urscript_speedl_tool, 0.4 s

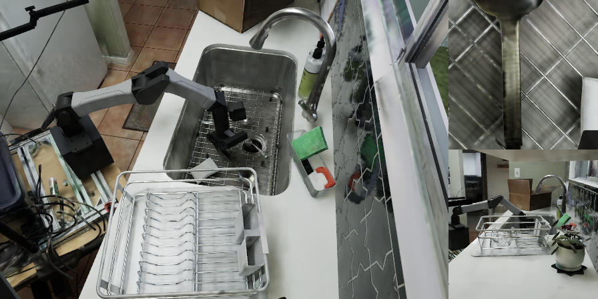R -11 1032 765, 15 96 -25, -82 -2 -57, 36. Camera 1093, 0 81 59, 100 0 0

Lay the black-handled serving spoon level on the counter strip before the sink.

speedl(in_tool([0.001, -0.004, 0.021, 0.00, 0.00, -0.01]), a=5)
rq_move(133)
